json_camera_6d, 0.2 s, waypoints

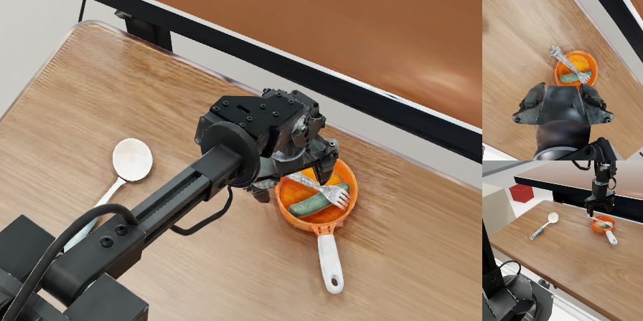R 51 20 796, 10 37 92, 95 -31 2, 52. Camera 804, 0 -47 -88
{"arm": {"position": [0.051, 0.020, 0.796], "rotation": [-0.297, -0.874, 0.384, 0.949, -0.314, 0.020], "gripper": 0.052}}

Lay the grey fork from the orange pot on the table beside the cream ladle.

{"arm": {"position": [0.040, 0.008, 0.812], "rotation": [-0.551, -0.754, 0.358, 0.833, -0.521, 0.184], "gripper": 0.052}}
